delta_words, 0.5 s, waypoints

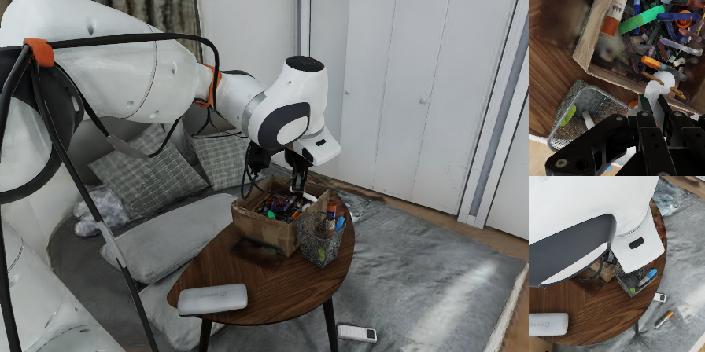R 70 398 686, 0 94 35, 19 -34 92, 11. Camera 586, -2 46 89, 100 5 0

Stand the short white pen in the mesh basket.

R right 22 up 14 near 7 tipaway 8 cw 32 tipleft 24 close 11
